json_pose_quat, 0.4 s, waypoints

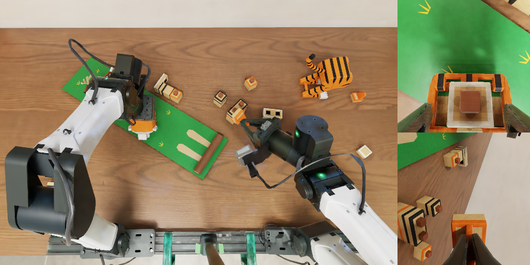R 296 -92 184, 64 64 -42, 26 33 91, 5. L 372 206 90, 24 1 -97, -2 -100 -1, 59. Camera 65 33 784, 33 -1 -95, -1 -100 0
{"right": {"position": [0.296, -0.092, 0.184], "rotation": [0.220, 0.302, 0.786, 0.492], "gripper": 0.005}, "left": {"position": [0.372, 0.206, 0.090], "rotation": [0.004, -0.992, 0.011, -0.123], "gripper": 0.059}}

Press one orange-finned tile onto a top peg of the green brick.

{"right": {"position": [0.295, -0.092, 0.184], "rotation": [0.219, 0.303, 0.786, 0.492], "gripper": 0.000}, "left": {"position": [0.376, 0.202, 0.119], "rotation": [0.003, -1.000, 0.008, -0.004], "gripper": 0.092}}
